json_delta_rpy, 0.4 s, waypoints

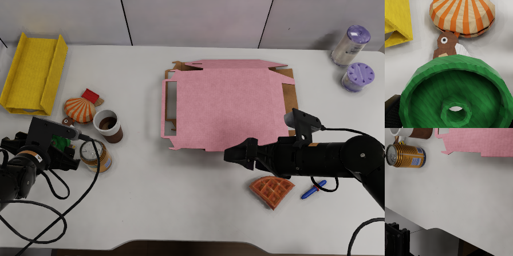R 225 -108 224, 23 70 -68, 7 -71 -70, 96. L 299 331 112, 62 6 -78, -23 -94 -25, 77. Camera 10 5 863, 40 -1 -91, 0 -100 1

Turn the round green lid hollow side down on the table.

{"right": {"position": {"x": 2.9, "y": 30.3, "z": 21.0}, "rotation": {"roll": 10.8, "pitch": 25.8, "yaw": -8.4}}, "left": {"position": {"x": -9.8, "y": -98.8, "z": 72.9}, "rotation": {"roll": -23.3, "pitch": -18.0, "yaw": -1.9}, "grip": 0.66}}
